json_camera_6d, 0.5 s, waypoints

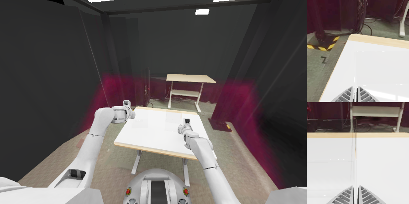R 262 218 812, 16 4 99, 98 9 -16, 4. L -189 110 785, -3 14 99, 100 -2 3, 3. Base. Camera 664, 0 -87 -50
{"right": {"position": [0.262, 0.218, 0.812], "rotation": [0.096, -0.995, 0.025, 0.983, 0.091, -0.160], "gripper": 0.004}, "left": {"position": [-0.189, 0.110, 0.785], "rotation": [-0.026, -0.990, 0.141, 0.999, -0.022, 0.034], "gripper": 0.003}, "base": [0.000, 0.000, 0.000]}

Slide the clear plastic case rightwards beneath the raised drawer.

{"right": {"position": [0.283, 0.234, 0.797], "rotation": [0.102, -0.994, 0.031, 0.980, 0.095, -0.175], "gripper": 0.000}, "left": {"position": [-0.160, 0.087, 0.786], "rotation": [-0.038, -0.989, 0.141, 0.998, -0.030, 0.059], "gripper": 0.000}, "base": [0.000, 0.000, 0.000]}
